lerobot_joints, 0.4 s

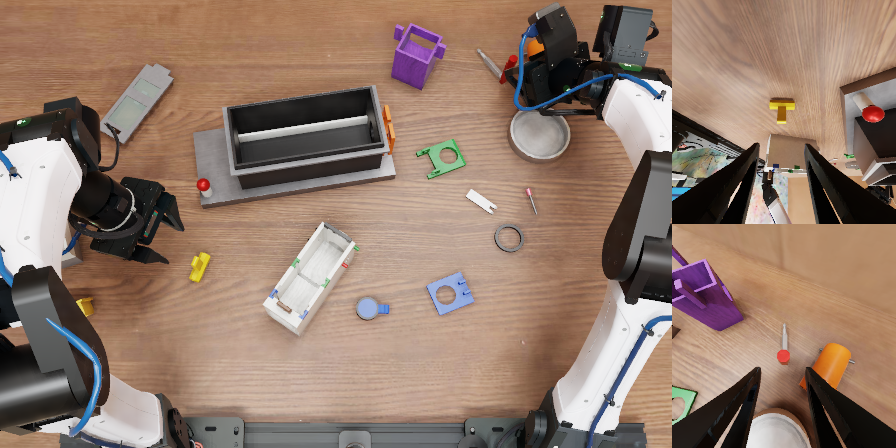R joints -10 128 93 -20 -29 -32, 554 -265 71, 58 38 -72, 53 -85 -2, 46. L joints 13 99 71 -76 20 -55, 260 254 103, -13 -39 -91, 95 -32 0, 46. Camera 28 35 895, 31 -1 -95, 0 -100 1
{"right_j1.pos": -9.7, "right_j2.pos": 127.8, "right_j3.pos": 93.2, "right_j4.pos": -20.3, "right_j5.pos": -28.7, "right_j6.pos": -31.9, "right_grip.pos": 50, "left_j1.pos": 13.3, "left_j2.pos": 99.0, "left_j3.pos": 71.2, "left_j4.pos": -75.5, "left_j5.pos": 20.0, "left_j6.pos": -55.2, "left_grip.pos": 50}

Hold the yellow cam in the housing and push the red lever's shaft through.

{"right_j1.pos": -8.1, "right_j2.pos": 129.5, "right_j3.pos": 94.9, "right_j4.pos": -18.3, "right_j5.pos": -27.3, "right_j6.pos": -30.8, "right_grip.pos": 49, "left_j1.pos": 13.3, "left_j2.pos": 99.0, "left_j3.pos": 71.2, "left_j4.pos": -75.5, "left_j5.pos": 20.0, "left_j6.pos": -55.2, "left_grip.pos": 48}
